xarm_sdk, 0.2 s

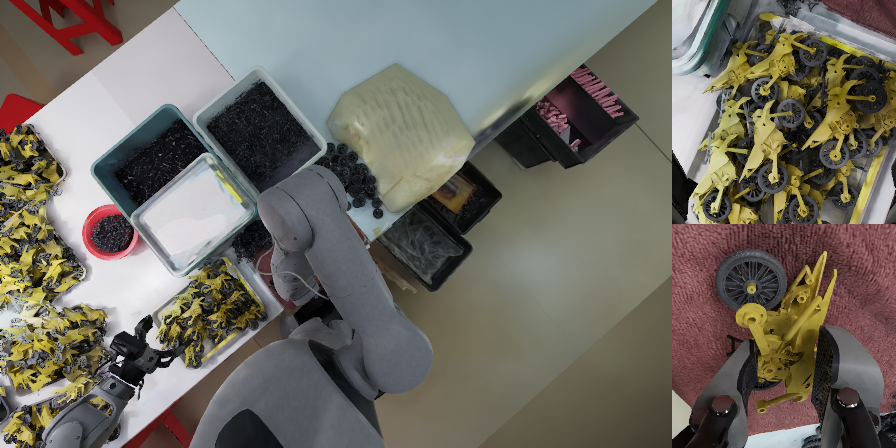R 219 -161 38, 14 -7 -99, 99 -6 15, 33. L 307 219 212, 28 -70 -65, -93 -37 1, 120. Camera 206 -293 930, 4 -3 -100, -64 -77 0
right.set_servo_cartesian([219.5, -161.1, 38.3, 171.5, 3.5, 86.0])
right.set_gripper_position(235)
left.set_servo_cartesian([307.3, 218.7, 212.2, 179.4, -49.3, -67.6])
left.set_gripper_position(843)

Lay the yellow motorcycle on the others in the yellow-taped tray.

right.set_servo_cartesian([220.9, -161.0, 34.3, 171.6, 3.6, 86.0])
right.set_gripper_position(0)
left.set_servo_cartesian([313.8, 231.6, 213.5, 180.0, -48.5, -67.2])
left.set_gripper_position(848)
